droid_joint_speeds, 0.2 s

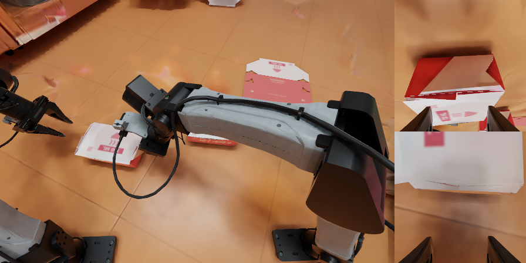R joints 55 122 100 -44 -11 -20, 262 125 95, 8 44 -90, 98 -20 -1, 43. L joints 27 118 97 -86 25 -46, 323 396 104, -6 -50 -86, 98 -21 6, 44. Camera 48 1 545, 50 -3 -87, -3 -100 1

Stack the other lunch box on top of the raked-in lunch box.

[0.01, -0.02, -0.03, 0.01, 0.01, 0.00, 0.55, 0.00, 0.00, 0.00, 0.00, 0.00, 0.00, 0.55]
